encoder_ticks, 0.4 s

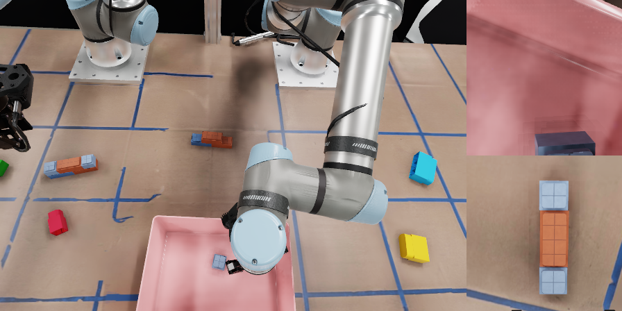R joints 68 -91 116 -115 -90 234, 468 -420 181, 0 0 -100, 97 24 0, 50. L joints -102 -138 -65 -70 97 150, 721 119 43, -4 13 -99, -31 94 14, 32. Camera 812 19 714, -49 6 -87, 2 100 6
2821,1010,3367,735,1025,4711,50,888,474,1307,1249,3154,3749,32

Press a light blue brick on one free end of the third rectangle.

2821,1010,3367,735,1025,4711,50,887,480,1307,1244,3153,3745,0
